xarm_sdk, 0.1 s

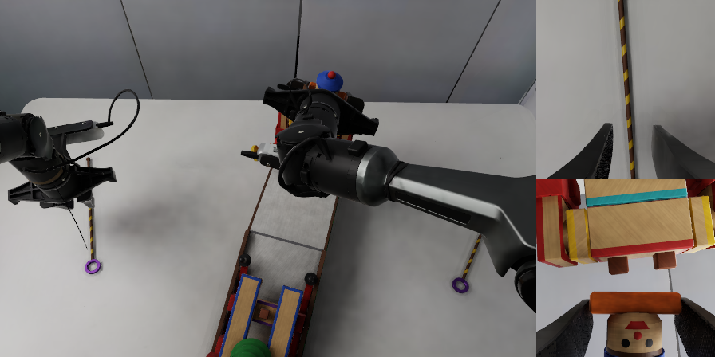R 431 -79 240, 89 -20 -40, 27 96 12, 59. L 344 353 61, 17 5 -98, 30 -95 0, 26. Camera -35 5 665, 58 1 -81, 1 -100 0
right.set_servo_cartesian([431.4, -78.8, 239.6, 163.8, 65.4, 149.4])
right.set_gripper_position(540)
left.set_servo_cartesian([344.3, 353.5, 61.0, 180.0, -10.4, 17.6])
left.set_gripper_position(240)

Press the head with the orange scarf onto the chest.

right.set_servo_cartesian([431.4, -76.9, 233.3, 163.3, 65.4, 149.0])
right.set_gripper_position(412)
left.set_servo_cartesian([344.1, 353.5, 61.0, 180.0, -10.5, 17.6])
